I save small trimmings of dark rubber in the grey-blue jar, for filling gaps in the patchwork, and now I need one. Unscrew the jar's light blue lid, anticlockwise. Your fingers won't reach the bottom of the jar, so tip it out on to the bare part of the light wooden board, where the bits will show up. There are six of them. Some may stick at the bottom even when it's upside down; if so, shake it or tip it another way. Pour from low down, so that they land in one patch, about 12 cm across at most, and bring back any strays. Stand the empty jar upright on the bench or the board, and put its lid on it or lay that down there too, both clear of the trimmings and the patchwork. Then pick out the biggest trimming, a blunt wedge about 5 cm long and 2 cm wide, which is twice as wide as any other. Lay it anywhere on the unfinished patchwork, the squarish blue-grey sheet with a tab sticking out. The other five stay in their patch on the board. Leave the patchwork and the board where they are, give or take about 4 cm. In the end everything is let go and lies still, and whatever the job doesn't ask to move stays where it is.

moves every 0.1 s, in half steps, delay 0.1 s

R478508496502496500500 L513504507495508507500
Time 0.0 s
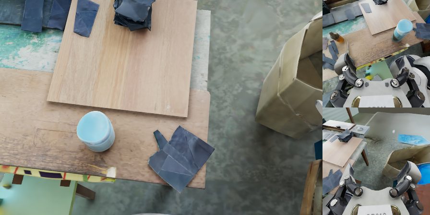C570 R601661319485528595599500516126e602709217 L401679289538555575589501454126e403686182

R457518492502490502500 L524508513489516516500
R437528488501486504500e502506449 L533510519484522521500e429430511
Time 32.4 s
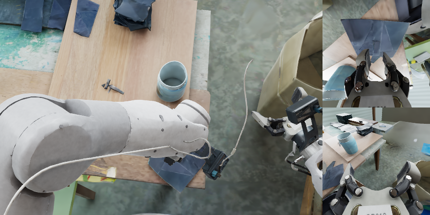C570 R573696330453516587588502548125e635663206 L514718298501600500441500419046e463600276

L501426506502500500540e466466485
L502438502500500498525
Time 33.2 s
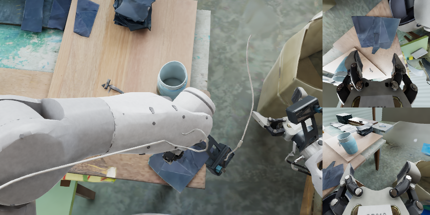C570 R573696330453516587588502548125e635663206 L514706299500600501441501420087e459595273

hold
hold
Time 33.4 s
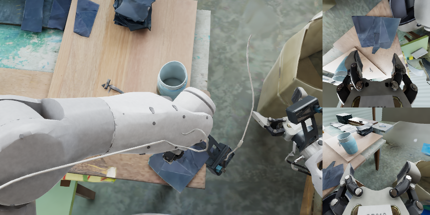C570 R573696330453516587588502548125e635663206 L514706299500600501441501420087e459595273

hold
hold
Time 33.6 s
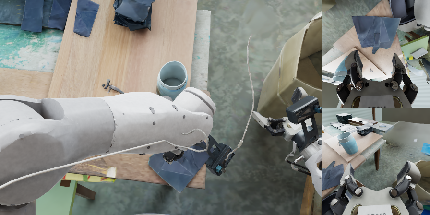C570 R573696330453516587588502548125e635663206 L514706299500600501441501420087e459595273

hold
hold
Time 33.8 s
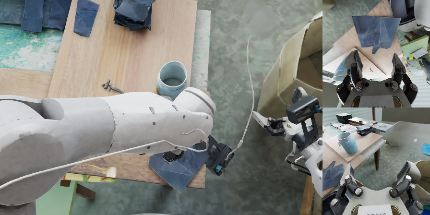C570 R573696330453516587588502548125e635663206 L514706299500600501441501420087e459595273

hold
hold
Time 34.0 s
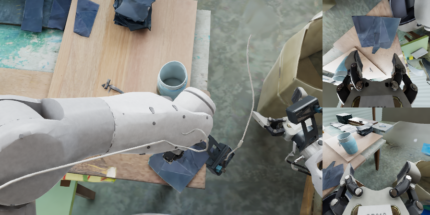C570 R573696330453516587588502548125e635663206 L514706299500600501441501420087e459595273

hold
hold
